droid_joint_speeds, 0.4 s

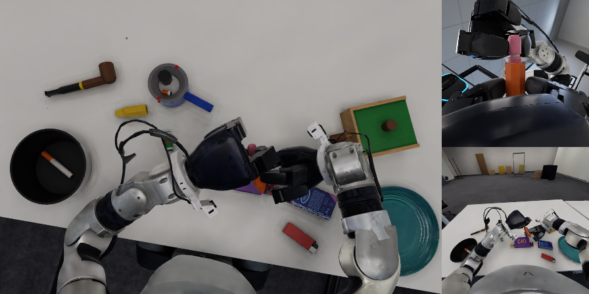R joints -59 -35 77 42 61 64 74, 261 -40 140, -37 77 53, 7 59 -81, 21, tips -19 67 118, -20 103 119, -53 46 56. L joints -17 24 -28 -21 60 -12 -12, 298 -18 160, 43 -38 -82, 19 -85 49, 13, tips 6 74 121, 12 103 120, 51 52 62. Camera 234 20 751, 10 2 -99, 22 -98 0

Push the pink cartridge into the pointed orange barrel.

[0.00, 0.00, 0.00, 0.00, 0.00, 0.00, 0.01, 1.00, 0.000, 0.000, 0.000, 0.000, 0.000, 0.000, 0.000, 0.000, 0.000, 0.01, -0.01, 0.00, -0.01, 0.01, -0.01, -0.01, 0.56, 0.006, -0.025, 0.006, 0.005, 0.019, 0.005, 0.000, 0.000, 0.000]
